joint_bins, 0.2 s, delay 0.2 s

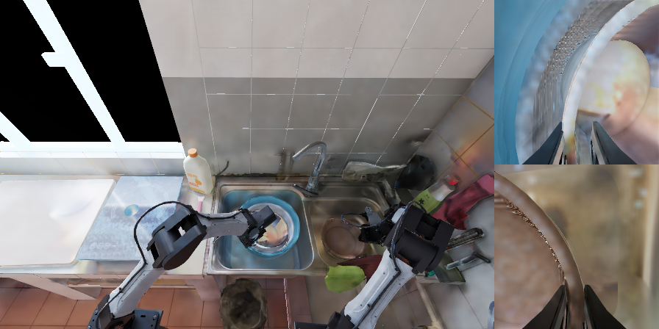R joints -38 135 86 -38 -14 -37, 360 -535 88, 18 17 -97, 2 -99 -17, 15. L joints -52 141 98 -36 -11 -93, 331 -62 102, 28 -4 -96, 64 -74 22, 21. Camera -54 -65 964, 68 5 -73, 7 -100 0

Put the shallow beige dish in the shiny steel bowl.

128 126 140 110 122 130 0 127 120 129 119 128 127 52
